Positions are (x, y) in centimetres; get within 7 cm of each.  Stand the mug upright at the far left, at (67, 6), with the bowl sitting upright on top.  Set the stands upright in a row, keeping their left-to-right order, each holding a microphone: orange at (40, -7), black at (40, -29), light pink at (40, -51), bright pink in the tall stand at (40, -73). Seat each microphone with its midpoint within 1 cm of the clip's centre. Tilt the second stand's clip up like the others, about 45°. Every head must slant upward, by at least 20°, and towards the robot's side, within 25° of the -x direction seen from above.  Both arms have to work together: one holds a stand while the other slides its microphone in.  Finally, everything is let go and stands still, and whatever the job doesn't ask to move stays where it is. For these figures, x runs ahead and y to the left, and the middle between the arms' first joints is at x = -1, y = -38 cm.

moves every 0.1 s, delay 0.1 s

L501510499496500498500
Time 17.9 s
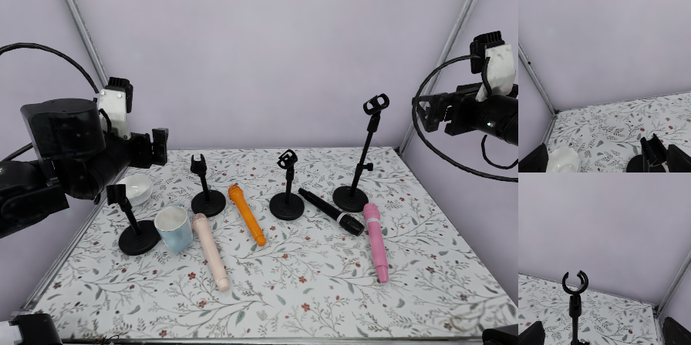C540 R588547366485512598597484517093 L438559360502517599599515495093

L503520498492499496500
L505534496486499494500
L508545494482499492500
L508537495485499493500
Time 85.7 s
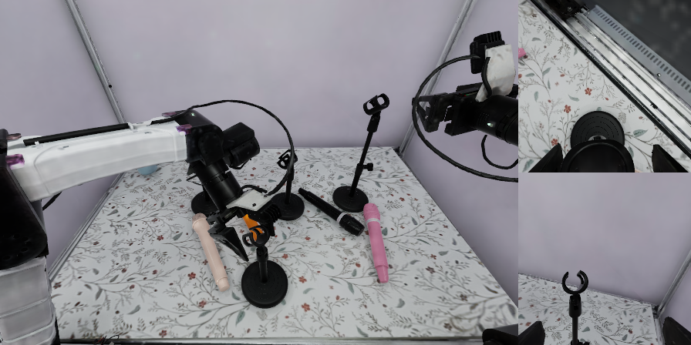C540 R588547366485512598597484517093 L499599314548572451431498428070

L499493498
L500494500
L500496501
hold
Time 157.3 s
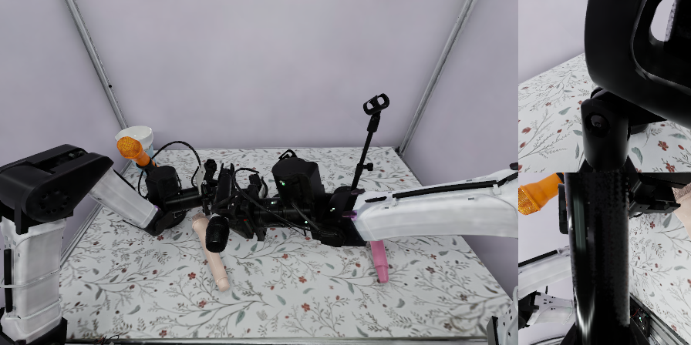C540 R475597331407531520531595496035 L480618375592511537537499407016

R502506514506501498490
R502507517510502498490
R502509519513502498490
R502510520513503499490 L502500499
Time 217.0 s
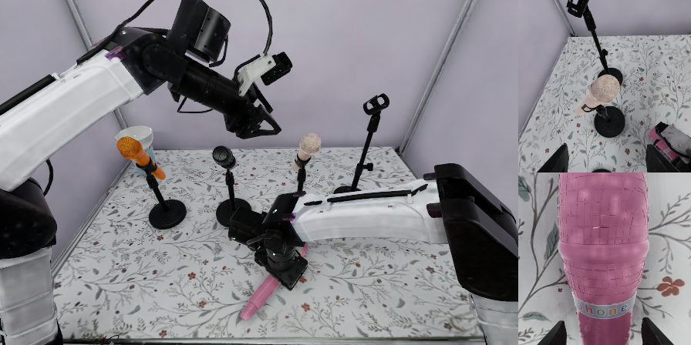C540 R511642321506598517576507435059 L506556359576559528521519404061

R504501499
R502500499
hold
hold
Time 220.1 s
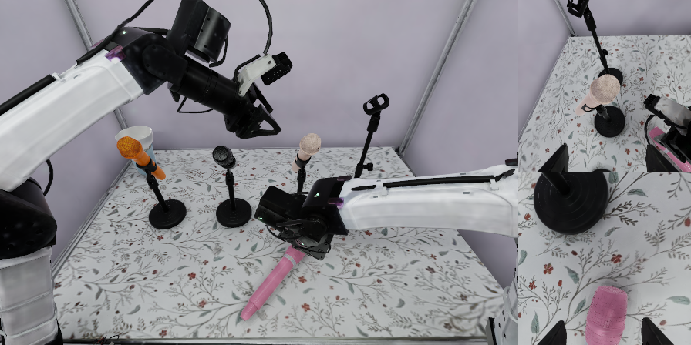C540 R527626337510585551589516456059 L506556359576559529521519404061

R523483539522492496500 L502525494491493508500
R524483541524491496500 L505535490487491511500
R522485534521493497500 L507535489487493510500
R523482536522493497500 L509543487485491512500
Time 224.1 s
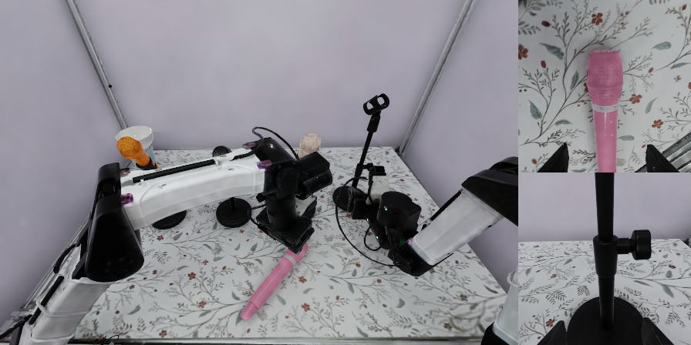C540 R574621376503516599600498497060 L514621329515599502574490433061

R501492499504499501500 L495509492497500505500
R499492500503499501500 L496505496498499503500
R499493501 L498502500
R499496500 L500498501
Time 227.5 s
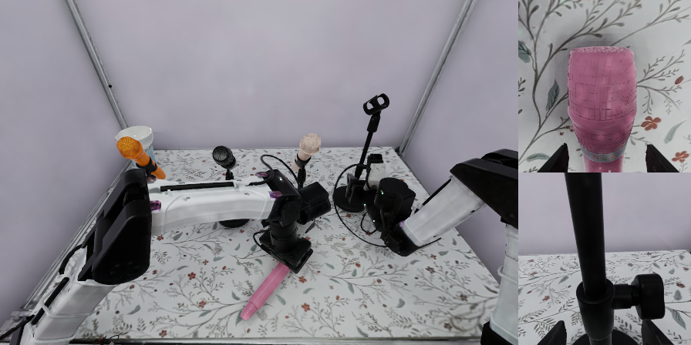C540 R575620389502513599600500498060 L515639327512599500575491434061

R496505507 L496516499499499503500
R496503507 L496516499499499503500
R496503507 L496515498499499503500
R497502505 L495515498499499503500
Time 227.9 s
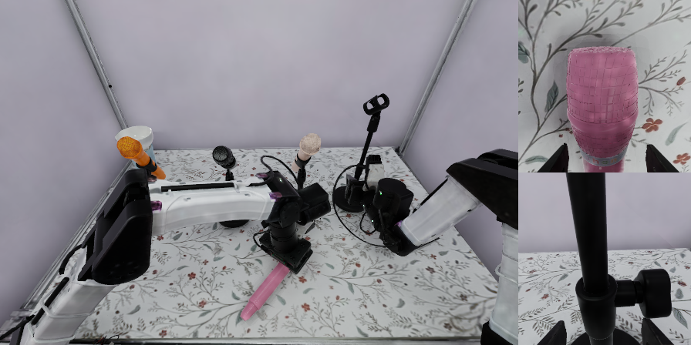C540 R575621389502513599600500498060 L515639327513599500575491434061

R498500503 L495515498499499503500
R499497502 L495513498499499503500
R500496501 L498509499
R500497501 L499507500
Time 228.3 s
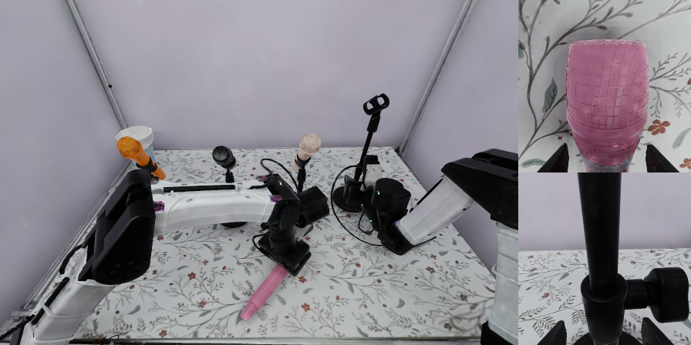C540 R574621390501513599600499499060 L514641327511599500575491435061

L499505500
L499502500
hold
hold
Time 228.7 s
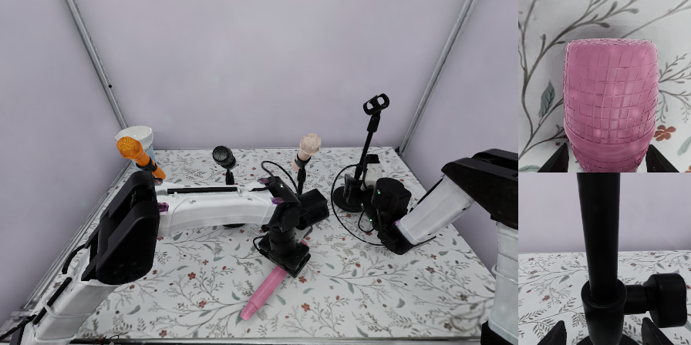C540 R574621390501512599600499499060 L514643327510599499576491435061

hold
R500500500500500500460 L500499500500500500460
R500500500500501500460 L500499500500500500460
R500500500500501500460 L500499499500500500460
R500501500500500500479 L500499500500500500467
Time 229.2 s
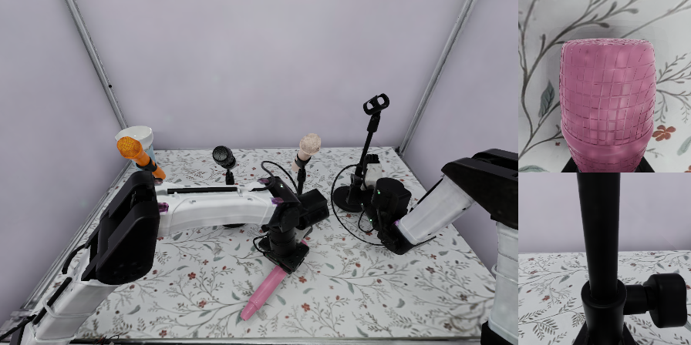C540 R574621390501512599600499499018 L514643327511599499576491435035

R500499499500500500485 L500499500500500500467
R500499499500500500485 L500499500500500500467
R500500499500500500485
R500496499498500500490 L497492498499500502490
R500493498496500499490 L494484497499500503490
R500481498495500499490 L493469500500502501490
R501469498496500499490 L495456505502505498490
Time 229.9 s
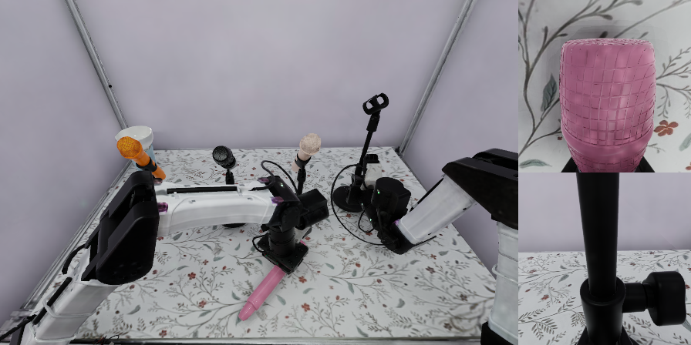C540 R574621390502514599600498499016 L513642326508600498576492435035

R500463496498504500490 L493446509504507495490
R499457496502506501490 L491437512506509493490
R498453498506508503490 L489430514508510491490
R496450494510513504490 L486426517509510489490
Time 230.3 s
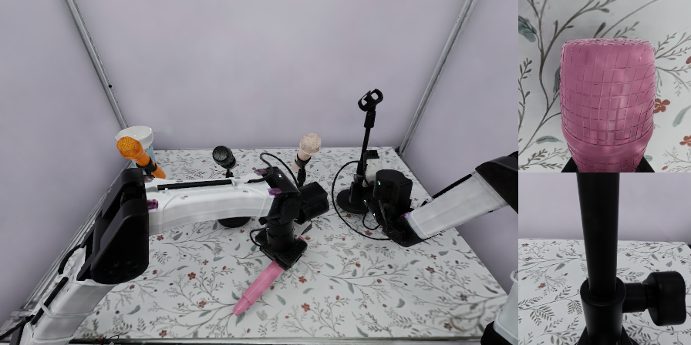C540 R575620388504524597600493498016 L511635326508600498573493432035

R493448490512517505490 L483427518509510489490
R492446487514520505490 L480433517509510490490
R490446483514522506490 L477439513509511491490
R490446479515524506490 L476443510508511492490
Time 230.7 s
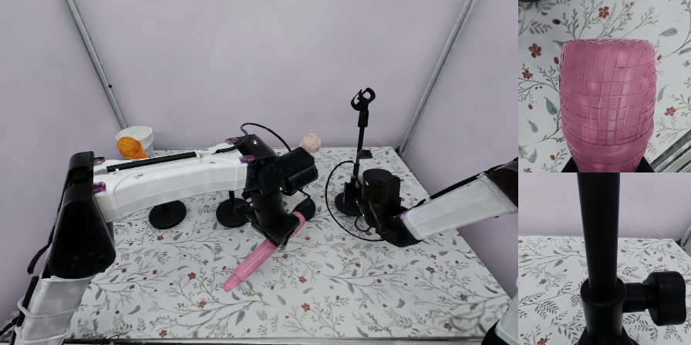C540 R570617383515525596598488487016 L507616331519598505566491425035

R490449476514525506490 L476443508508511491490
R487453471513524506490 L478440507509511490490
R486456467512523507490 L478439505509511490490
R486460463512522507490 L480439503508511489490
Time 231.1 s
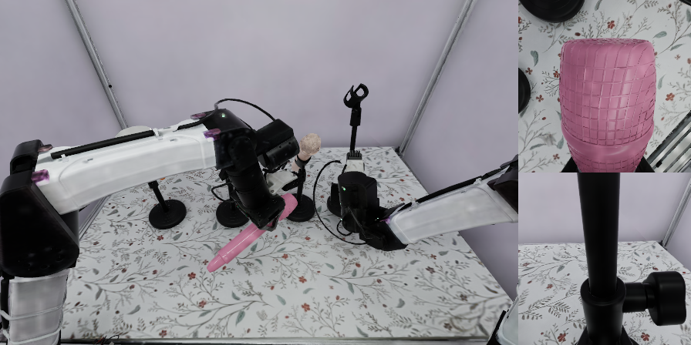C540 R563612377527521594596487475016 L502604334525596509560492421035

R486464461511518507490 L482440500508512488490
R487467459510514506490 L484438498509512487490
R487470458510511506490 L486435497510513486490
R496470469509511505490 L490446496509510488490
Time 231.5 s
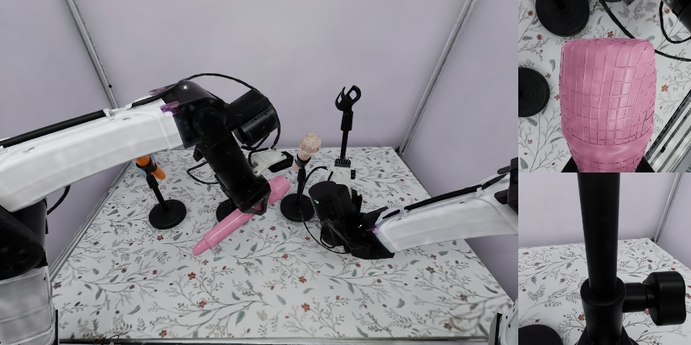C540 R553610367534519592594489468016 L497592334532594512553493416035

R492469472509508505490 L492445494509510487490
R489468473509506505490 L493445492510511487490
R482467468509503505490 L493439490511512485490
R486469473509503504490 L494445492510510486490
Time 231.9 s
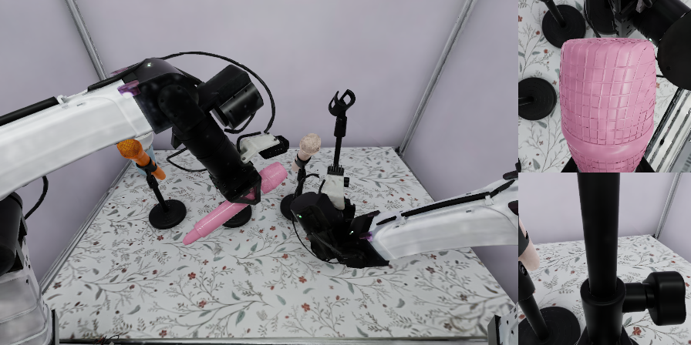C540 R544609358531519593595491470016 L495581332541590515545495411035

R483469478510502505490 L495442490511510485490
R482469484510503504490 L496443488512511485490
R476468485510502504490 L497441486513512484490
R468473489509502503490 L500438484514513482490
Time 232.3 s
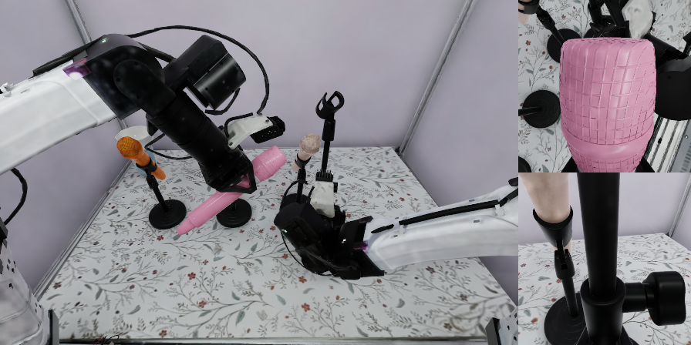C540 R535605353524519595597496476016 L493571330549585518538497407035

R464481492508501502490 L503435485515514480490
R466487497507502500490 L508435485515515480490
R468489500507502499490 L514434486516516478490
R466486503507501500490 L518433487517517477490
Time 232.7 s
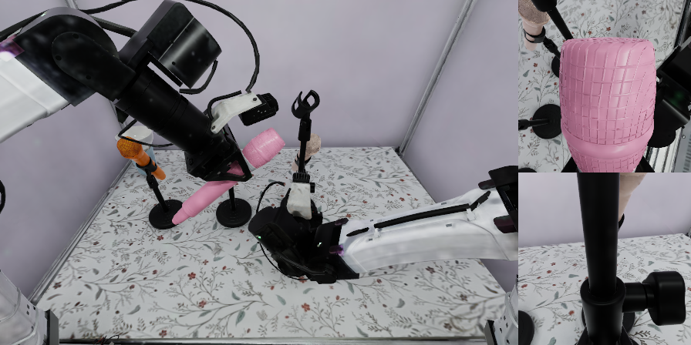C540 R520607352518519597598497482016 L494559327560578519529502404035

R472482502508502502490 L515440488516515479490
R473484502508502504490 L517435490518516477490
R474488502508501505490 L519429490519517475490
R479498501507502505490 L522423490521518472490
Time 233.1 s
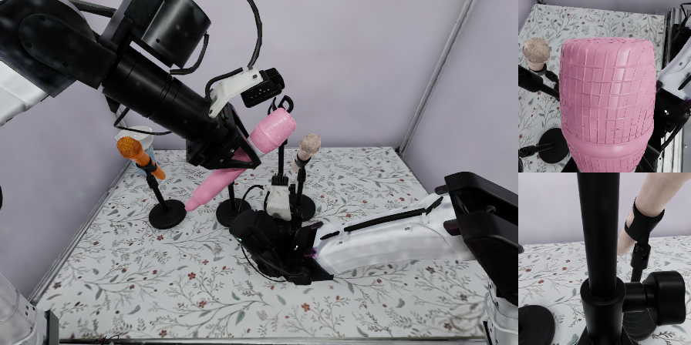C540 R512609354515517597599497485016 L498552325569570519520507402035

R486506499506502505490 L523420490522519471490
R494510497505503504490 L524424490523519471490
R498510497505503503490 L523425490523519472490
R500506496505504503490 L523429493523519472490
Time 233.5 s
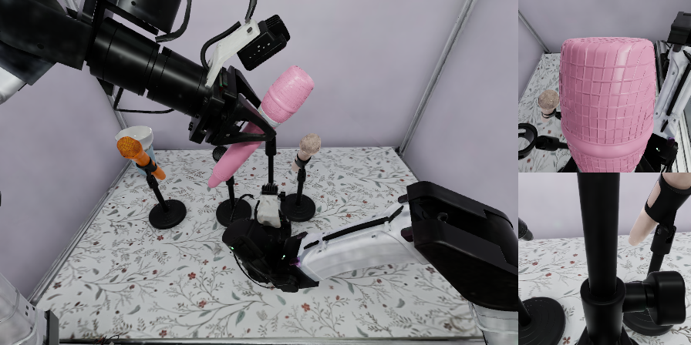C540 R507616355514516598599497487016 L504538324583554517508517402035

R502505496505504503490 L522431495522519473490
R503502495505504502490 L522439500521517475490
R504499495505504502490 L521446503520516477490
R505500494504503500490 L517453507519513479490
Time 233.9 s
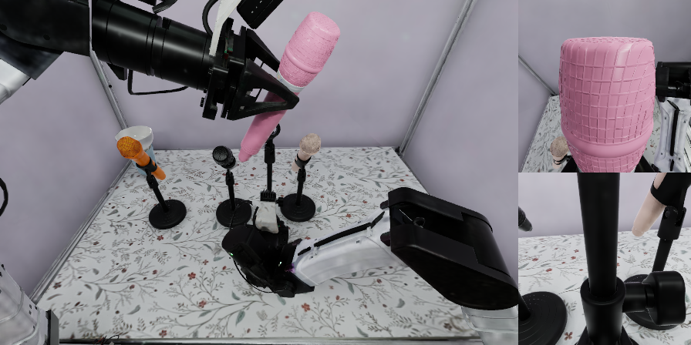C540 R506621356514515598599499486016 L511526323593536509498530405035

R506502494503503499490 L513456507518512480490
R507501494502503499490 L508461508517510482490
R507501494502503499490 L504464508516508484490
R507501494502503499490 L500471507513506487490
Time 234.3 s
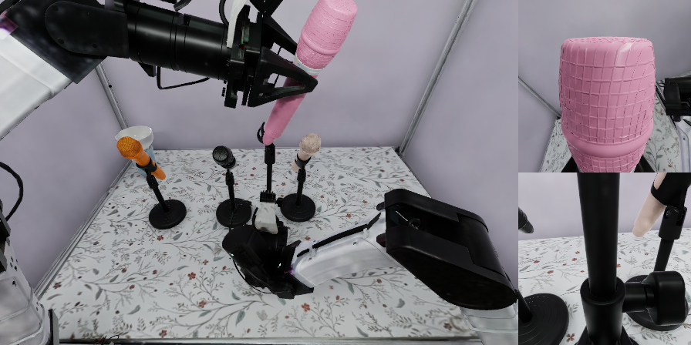C540 R505621356514514598599500486016 L516522326597524503493539408035

R507501494502503499490 L498478505511504489490
R507501494502503499490 L497484503509503491490
R507501494502503499490 L496489503507503493490
R507501494502503498490 L492483501508502493490
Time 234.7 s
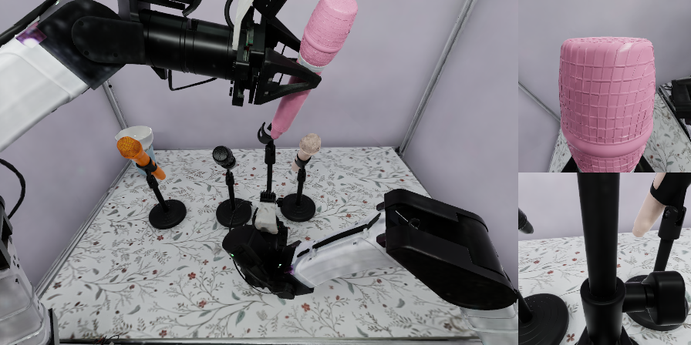C540 R506621355514514598599501486016 L518525329597523502492540409035

R506501495501503498490 L489473498509502491490
R505501496501502498490 L489474497509502491490
R505501499 L489475496508502492490
R504501500 L488474495508502492490
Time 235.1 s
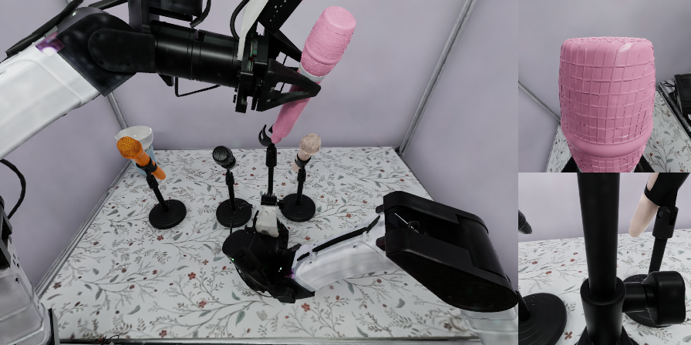C540 R506621354515512598599500485016 L518527330597523502492540409035

R503501501 L488470494509502491490
R502501501 L488469494509502491490
L488469494509502491490
L488468494509502491490
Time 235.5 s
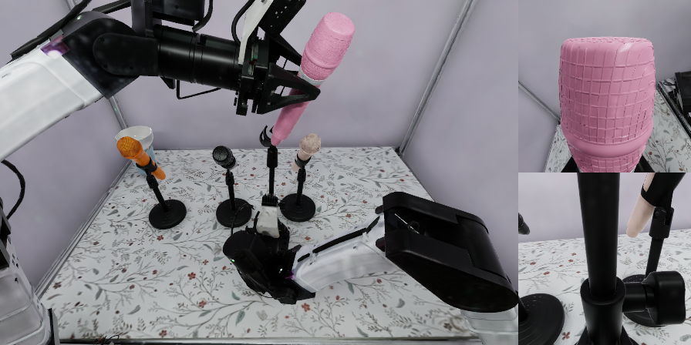C540 R507621354516512598599500484016 L519527331597524502492540409035

L488468494509502491490
L488471494508501492490
L492478494506501494490
L497489496503501497490
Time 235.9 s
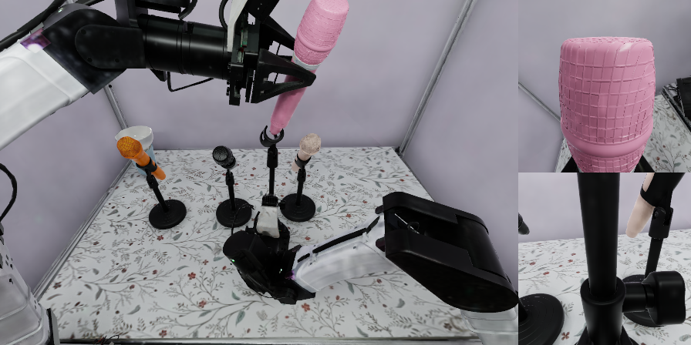C540 R507621354516512598599500484016 L516521330598518502494546411035

hold
L504507504
L504508504
L504508504
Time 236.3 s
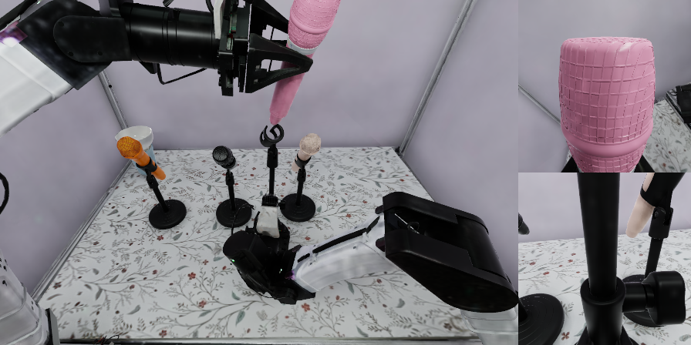C540 R507621354516512598599500484016 L514517328599514501494549413035

L504508504
L504507504
L503507504
L501504502
hold
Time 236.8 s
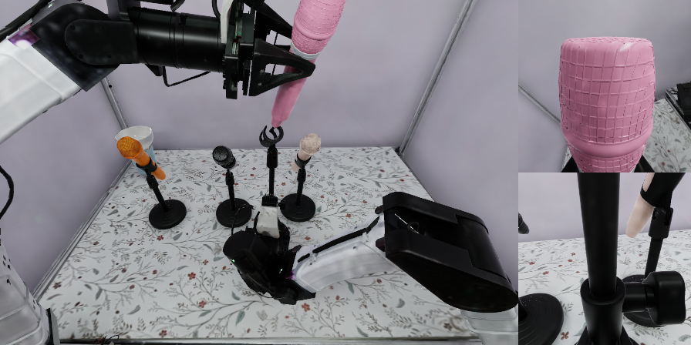C540 R507621354516512598599499484016 L516519329599516501493548412035

hold
L499498500
L499498500
L499498500
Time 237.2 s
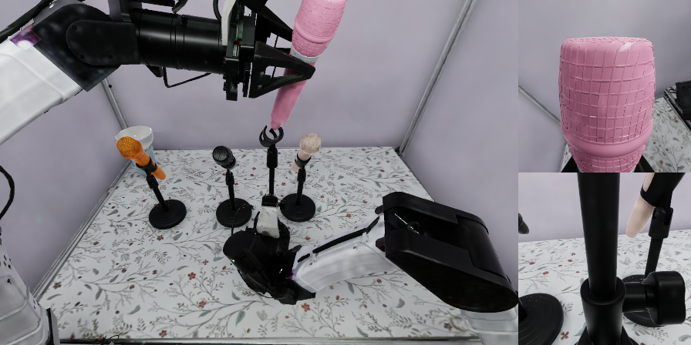C540 R507621354516512598599499484016 L516519329599516501493547412035

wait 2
L502501503500498500490
L504504506500496500490
L504505506500496500490
L503507506500497500490
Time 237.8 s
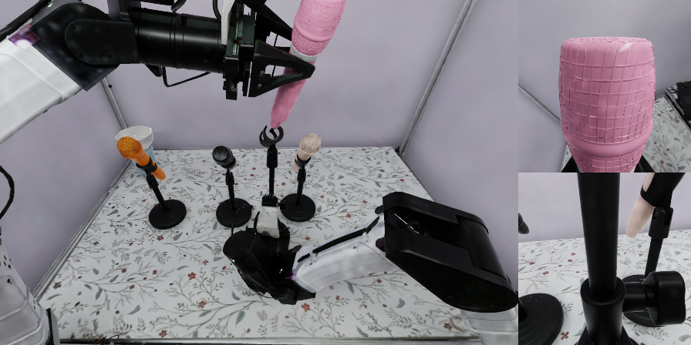C540 R507621354516512598599499484016 L516519330599516502494547412035

L503508505
L502508504
L500505503
L499503503
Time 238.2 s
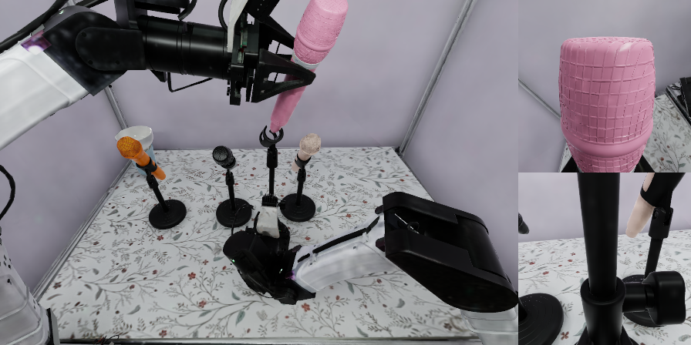C540 R507621354516512598599499484016 L517523331598518503494546412035

L497502503
L496499502502499497490
L495497502503499497490
L494495500503500496490
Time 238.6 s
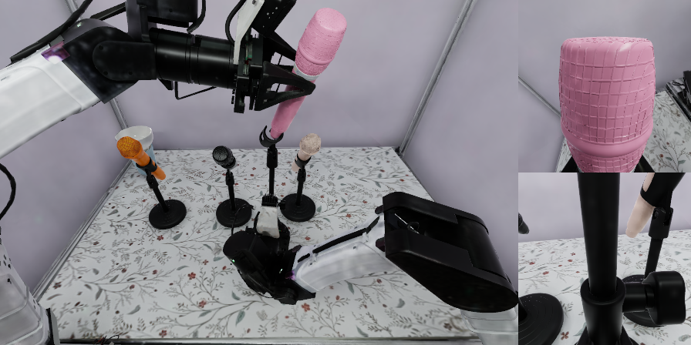C540 R507621354516512598599499484016 L517527333598520504495545411035

L492494500504500496490
L492496500504500496490
L493497499503501496490
L494498498503502496490
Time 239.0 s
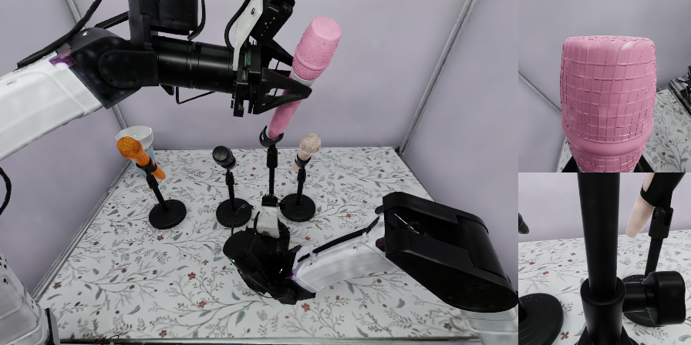C540 R507621354516512598599499484016 L517529335598520506496545411034

L494497497503502496490
L494496496503502496490
L494495495503503496490
L494496495503503497490
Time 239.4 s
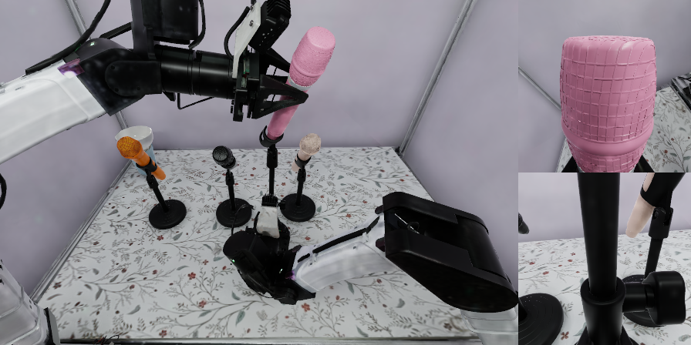C540 R507621354516512598599499484016 L516531337598519507497546411034

L495498496503503497490
L495500498503502498490
L495502499502501498490
L496504500
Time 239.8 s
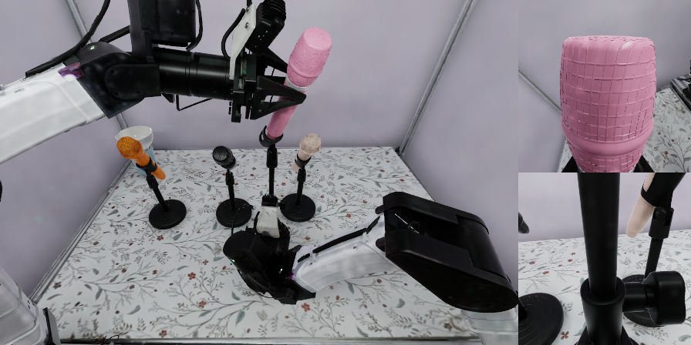C540 R507621354516512598599499484016 L515531337598517505496546411034

L496507501
L496509502
L497513503504500501490
L498516503507500503490
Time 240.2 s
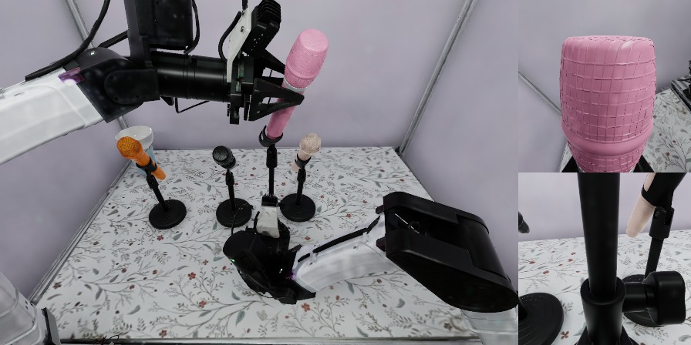C540 R507621354516512598599499484016 L514531337599516505497547412034

L498516503506499503490
L499516503507499503490
L499516502507499503490
L499516501508499503490
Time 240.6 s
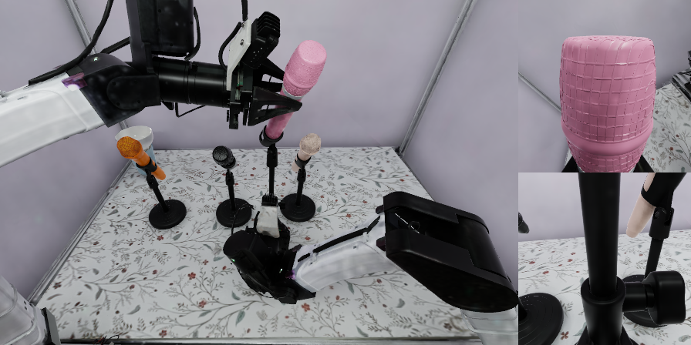C540 R507621354516512598599499484016 L514534337598517505495552415034

L500515499507499503490
L500513497506500503490
L499508496505500502490
L499506495504500501490
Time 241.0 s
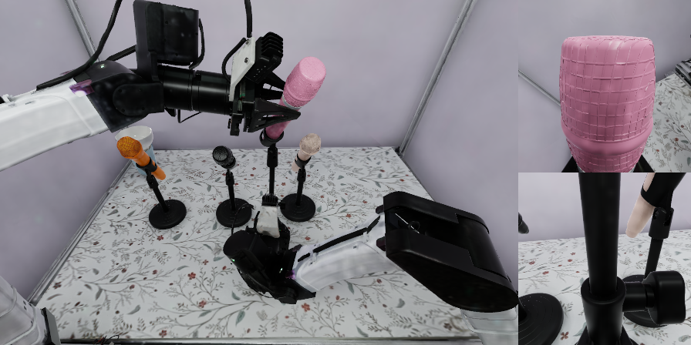C540 R507621354516512598599499484016 L514538338598520507494556417034

L498504496503500501490
L498503495
L498501495
L498501495
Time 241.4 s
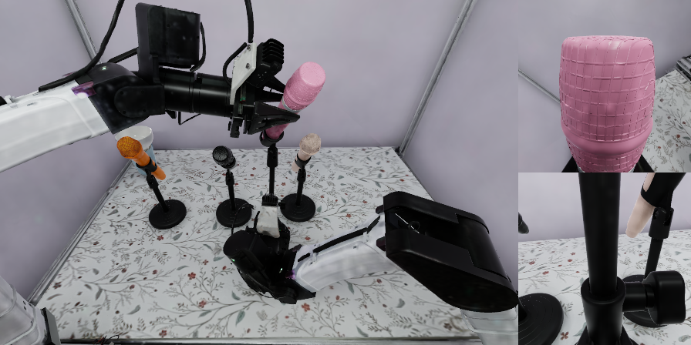C540 R507621354516512598599499484016 L514539339597521508494558419034

L499499495
L499498495
L500498495
L500498496
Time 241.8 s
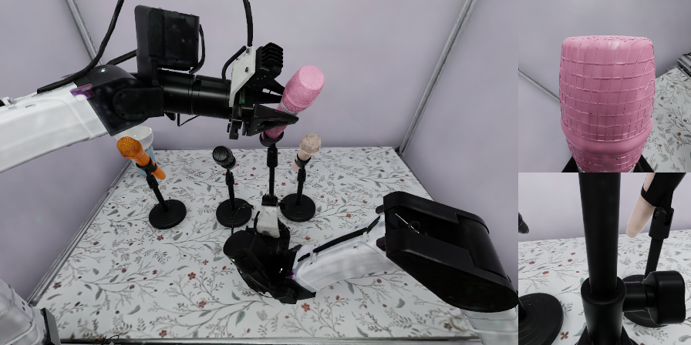C540 R507621354516512598599499484016 L514540338597522508494559419034

L500498496
L500498497
L500499498
hold
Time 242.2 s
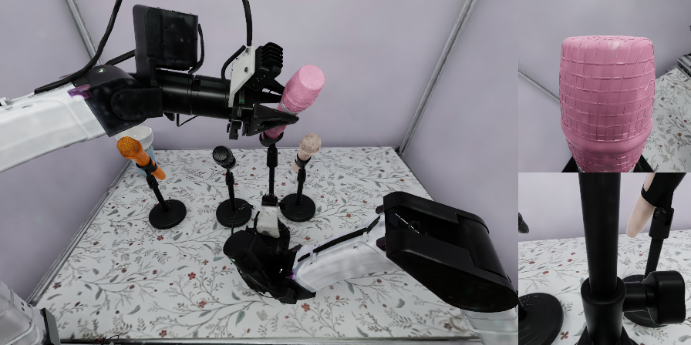C540 R507621354516512598599499484016 L514540338597521508494559420034

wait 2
L500505502502501500490
L499511506504501501490
L497516512504502501490
L496521518503503500490
L495525522501503500490
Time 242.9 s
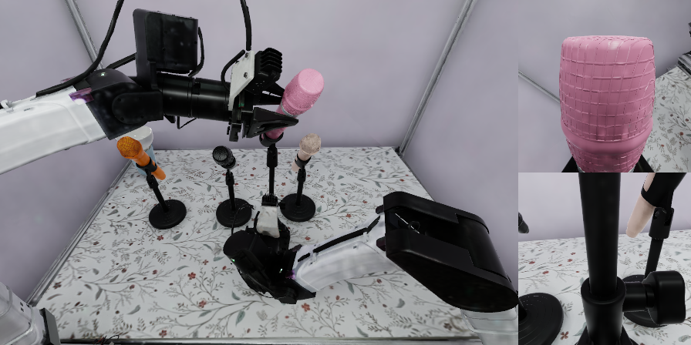C540 R507621354516512598599499484016 L514541338598521508493561421034

L494528526499502500490
L495527524
L497528524
L498526523
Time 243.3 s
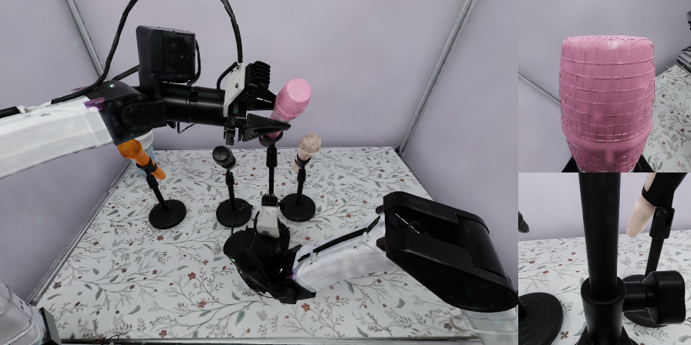C540 R507621354516512598599498484016 L511545341598519505492562422034

L498528524499498503490
L498530526498497504490
L498532527498496504490
L498534529498495505490
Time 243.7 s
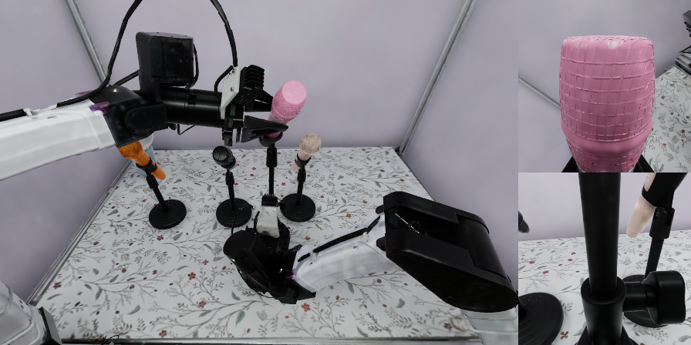C540 R507621354516512598599498484016 L511545342599517503491562422034

L498536530498495505490
L498536530498495506490
L498537531497494506490
L498537531497494507490
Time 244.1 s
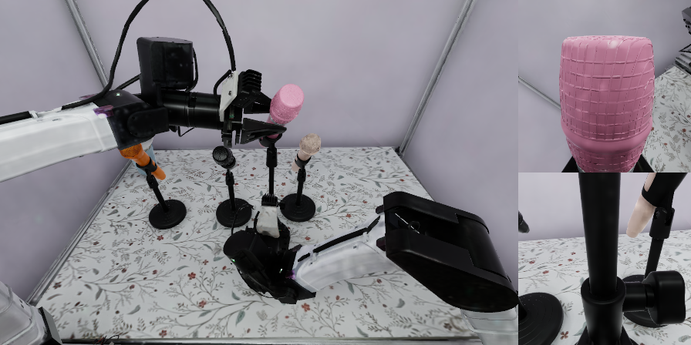C540 R507621354516512598599498484016 L510547343599516502491563423034

L498535529497494506490
L499532527497495506490
L499530525497495506490
L499529523497495506490
